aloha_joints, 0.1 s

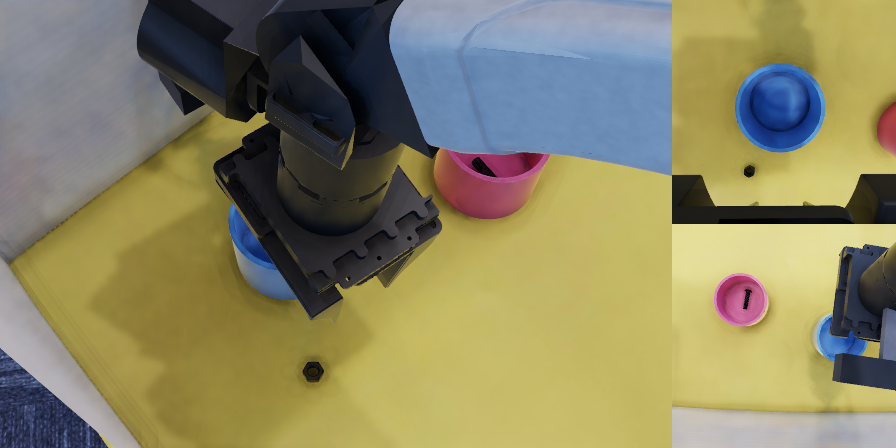R joints 16 91 66 -57 4 21, 256 78 85, 17 -3 -99, -9 -100 1, 38. Camera 121 214 555, 34 -30 -89, -64 -77 1
[0.284, 1.585, 1.155, -0.987, 0.073, 0.367, 0.52]

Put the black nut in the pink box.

[0.414, 1.678, 1.043, -0.848, 0.093, 0.591, 0.51]
